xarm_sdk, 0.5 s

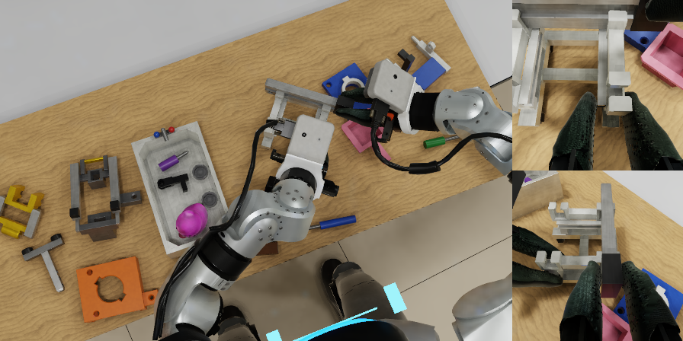R 332 -160 118, 56 65 -51, 76 -64 1, 14. L 304 -100 70, 55 -45 -70, -64 -76 -2, 17. Camera 85 78 951, 24 -10 -97, -38 -92 0
right.set_servo_cartesian([332.5, -160.4, 117.7, 178.8, -59.4, 50.9])
right.set_gripper_position(159)
left.set_servo_cartesian([303.8, -100.1, 69.8, -178.3, -45.3, -41.3])
left.set_gripper_position(197)

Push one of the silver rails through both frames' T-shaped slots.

right.set_servo_cartesian([337.1, -155.5, 117.7, 178.7, -59.5, 50.8])
right.set_gripper_position(0)
left.set_servo_cartesian([303.9, -100.0, 69.8, -178.2, -45.3, -41.2])
left.set_gripper_position(0)
